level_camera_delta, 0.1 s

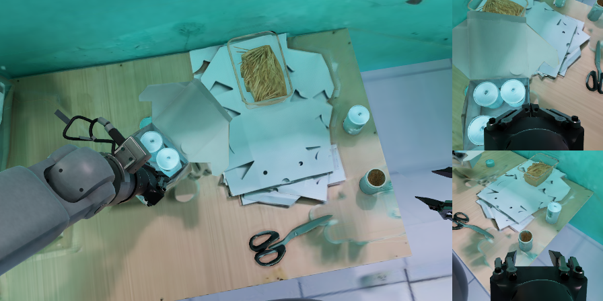R 373 987 251, -51 77 39, 60 0 80, 59. L -110 1003 266, 31 91 26, 64 -1 -77, 1. Camera 1128, 0 95 31, 100 0 0

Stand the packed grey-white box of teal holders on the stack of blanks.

R500500500500500500501 L536500504500508500499
